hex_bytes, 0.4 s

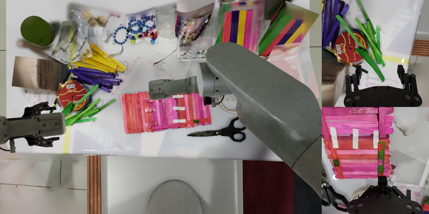R 89 678 47, 0 100 0, -9 0 100, 0. L -300 611 -45, 26 96 2, 11 -1 -99, 68. Camera 706, -4 100 0, 100 4 0

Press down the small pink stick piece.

97C7C4876800800800FFF80080080080080080000B
